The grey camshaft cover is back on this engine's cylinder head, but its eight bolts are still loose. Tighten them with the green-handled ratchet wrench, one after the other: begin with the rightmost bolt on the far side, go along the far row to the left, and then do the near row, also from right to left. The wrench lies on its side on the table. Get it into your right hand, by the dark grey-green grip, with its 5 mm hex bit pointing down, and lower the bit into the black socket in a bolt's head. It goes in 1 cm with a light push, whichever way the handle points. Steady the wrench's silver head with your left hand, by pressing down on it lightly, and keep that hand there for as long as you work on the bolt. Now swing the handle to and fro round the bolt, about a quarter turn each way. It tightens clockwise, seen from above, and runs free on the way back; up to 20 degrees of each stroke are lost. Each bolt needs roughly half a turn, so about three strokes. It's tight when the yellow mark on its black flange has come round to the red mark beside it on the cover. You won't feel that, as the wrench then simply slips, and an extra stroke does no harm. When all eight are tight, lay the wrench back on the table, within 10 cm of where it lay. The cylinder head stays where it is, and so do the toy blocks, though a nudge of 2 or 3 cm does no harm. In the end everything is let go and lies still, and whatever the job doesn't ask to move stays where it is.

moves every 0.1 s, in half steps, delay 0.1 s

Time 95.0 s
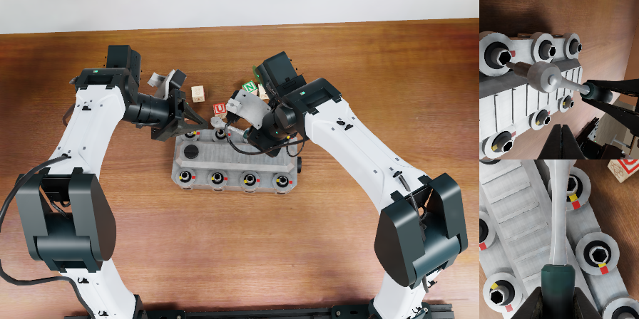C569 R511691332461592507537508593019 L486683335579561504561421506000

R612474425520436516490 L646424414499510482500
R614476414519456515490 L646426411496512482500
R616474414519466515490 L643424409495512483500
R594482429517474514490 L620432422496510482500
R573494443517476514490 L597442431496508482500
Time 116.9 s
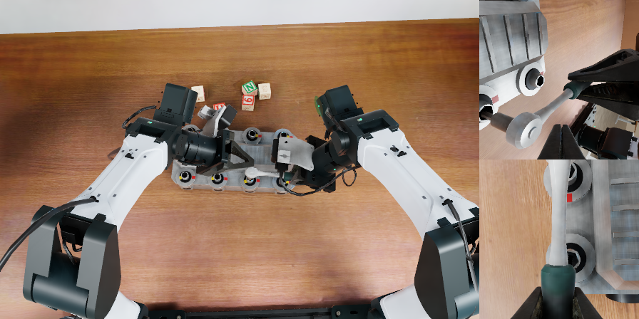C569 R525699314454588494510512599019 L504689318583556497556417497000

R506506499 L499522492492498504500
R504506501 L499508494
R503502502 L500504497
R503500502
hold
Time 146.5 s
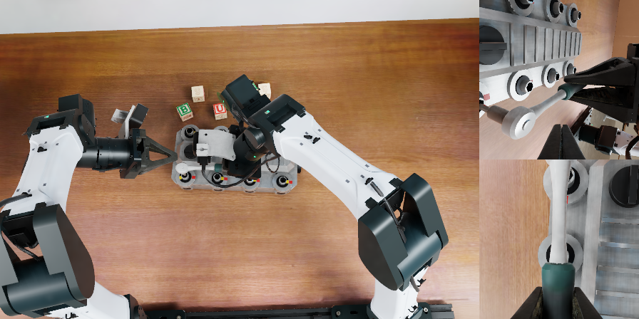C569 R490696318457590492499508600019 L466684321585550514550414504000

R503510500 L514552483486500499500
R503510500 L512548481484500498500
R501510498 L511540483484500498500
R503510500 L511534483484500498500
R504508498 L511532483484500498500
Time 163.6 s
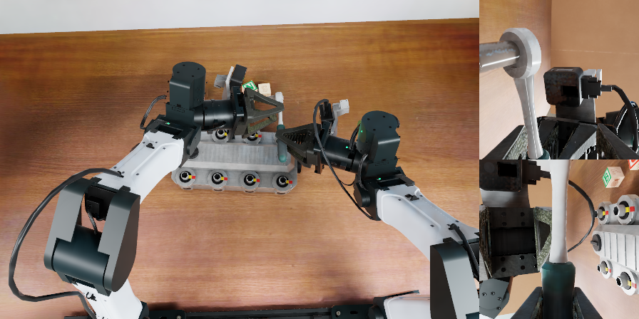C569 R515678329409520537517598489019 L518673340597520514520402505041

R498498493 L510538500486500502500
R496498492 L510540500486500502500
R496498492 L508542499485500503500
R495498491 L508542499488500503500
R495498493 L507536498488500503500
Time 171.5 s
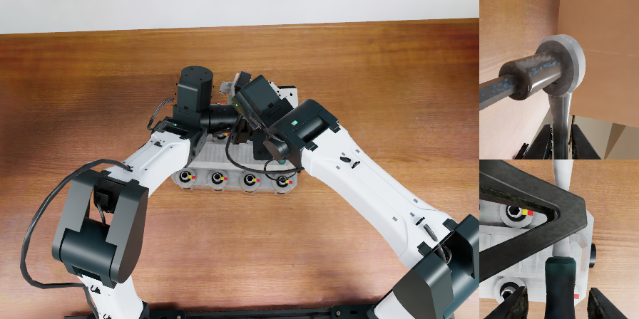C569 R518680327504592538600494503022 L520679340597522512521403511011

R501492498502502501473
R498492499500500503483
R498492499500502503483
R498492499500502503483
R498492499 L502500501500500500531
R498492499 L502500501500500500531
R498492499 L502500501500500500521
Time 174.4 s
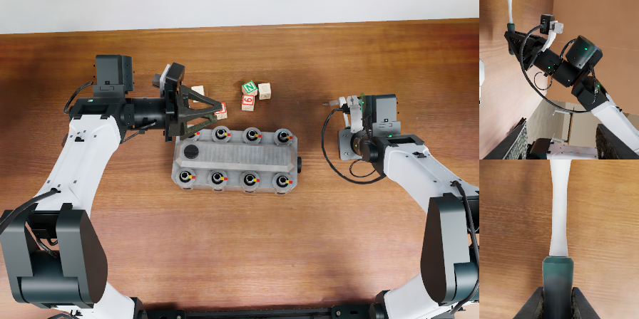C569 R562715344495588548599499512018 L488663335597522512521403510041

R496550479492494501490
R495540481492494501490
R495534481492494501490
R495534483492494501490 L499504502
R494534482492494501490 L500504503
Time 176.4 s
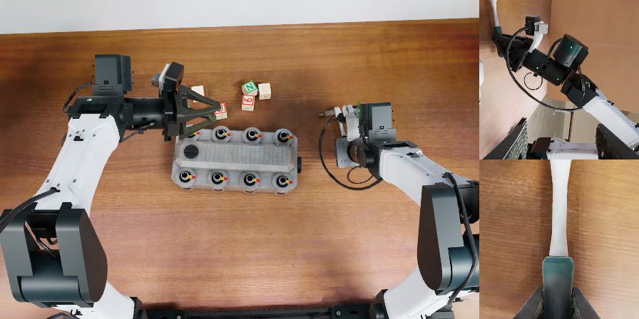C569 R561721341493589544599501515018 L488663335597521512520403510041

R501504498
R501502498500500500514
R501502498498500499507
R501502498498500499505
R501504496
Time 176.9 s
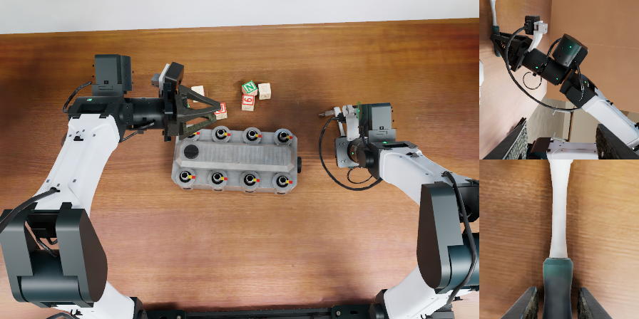C569 R561721341493589545599500515025 L488663335597521512520403510041

R501502496
R501504496
R501504496
R501502496498500499514
R501502498498500499514
R501502498498500499507
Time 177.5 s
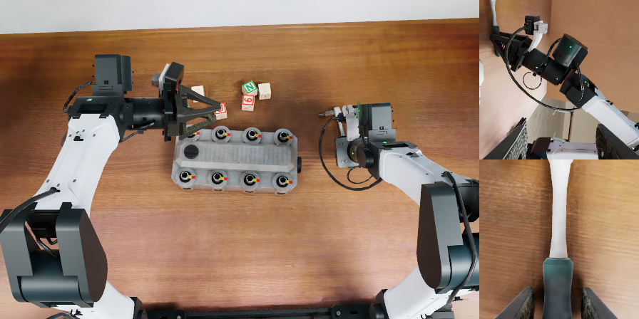C569 R561721341493589545599500515038 L488663335597521512520403510041

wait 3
R498500499
R498496499
R500470500
R500444500
R491390505
R482340519514500501500
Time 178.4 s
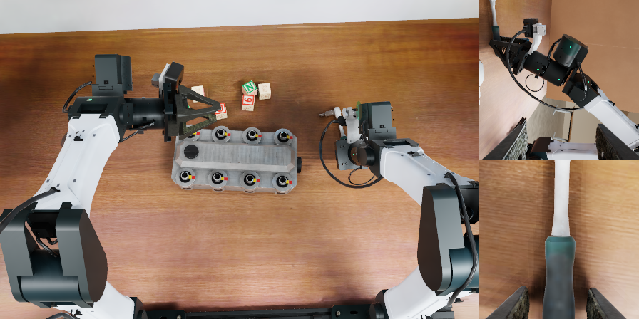C569 R562721335494594533599501515038 L488663335597521512520403510041

R459292542526502503500
R437276542529502502500
R425310530524502501500
R430344521522506502500
R452392516519508502500
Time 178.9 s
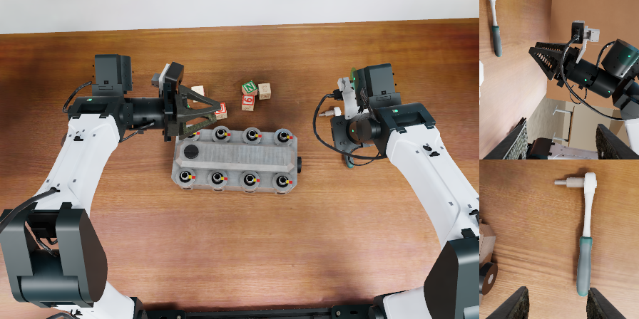C569 R550688338493593537598500519038 L488663335597521512520403510041

R473420515518510504500
R490444513516508502500
R494452513514506501500
R493454512514504501500
R493454512514504501500
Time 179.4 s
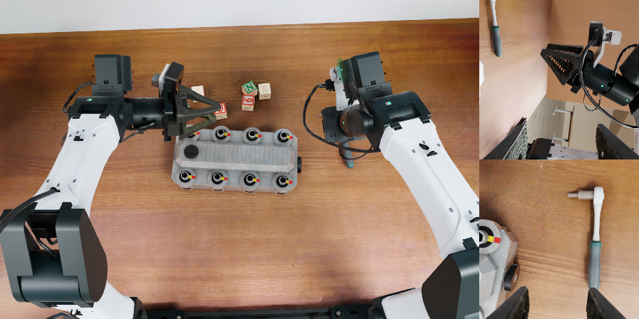C569 R547684338494592539599500516038 L488663335597521512520403510041

R494456511513504503500
R496458512513504503500
R497462510513502503500
R496472505509502502500
R498482503506500502500
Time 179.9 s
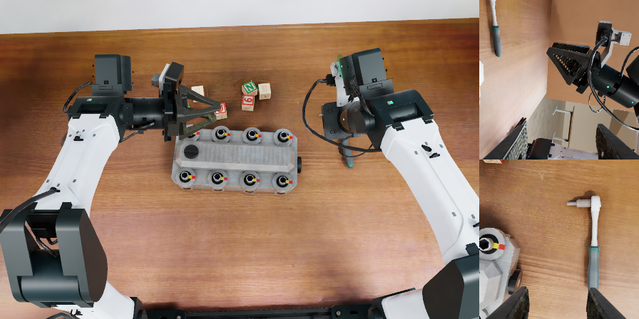C569 R547679340494590543599500515038 L488663335597521512520403510041

R499492502
hold
hold
hold
hold
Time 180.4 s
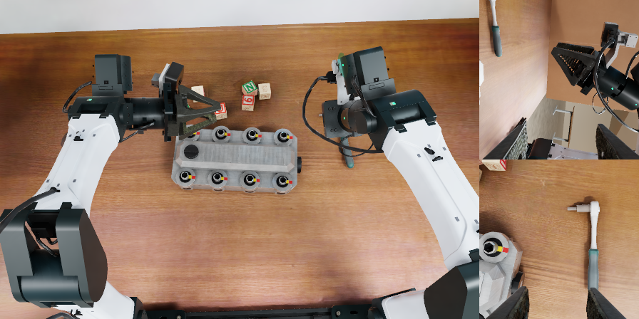C569 R547678340493590544599500515038 L488663335597521512520403510041

hold
hold
hold
hold
hold
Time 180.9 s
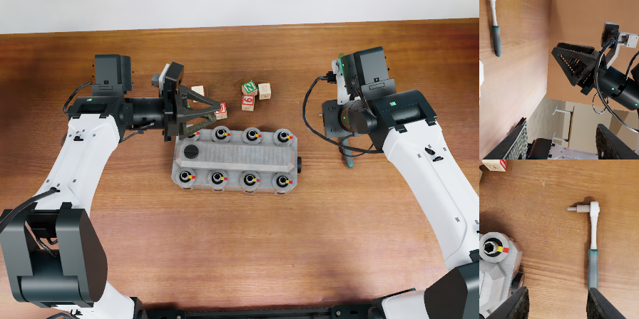C569 R547678340493590544599500515038 L488663335597521512520403510041

hold
hold
hold
hold
hold
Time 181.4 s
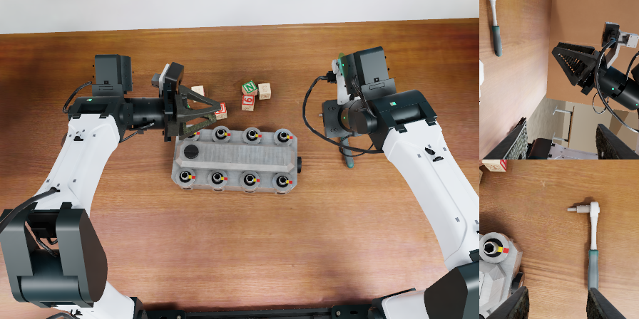C569 R547678340493589544599500515038 L488663335597521512520403510041

done
